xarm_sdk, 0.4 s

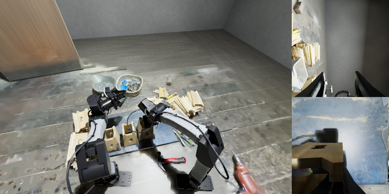R 292 29 164, 36 8 -93, 28 -96 3, 12. L 379 194 318, 66 -75 4, -2 4 100, 45. Camera -121 55 862, 67 1 -75, 4 -100 2
right.set_servo_cartesian([292.3, 29.1, 164.0, 178.0, -21.7, 17.1])
right.set_gripper_position(102)
left.set_servo_cartesian([379.5, 193.8, 317.6, 87.4, 0.5, 41.0])
left.set_gripper_position(391)

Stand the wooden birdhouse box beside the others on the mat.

right.set_servo_cartesian([290.1, 17.6, 156.7, 175.1, -20.5, 17.1])
right.set_gripper_position(0)
left.set_gripper_position(394)
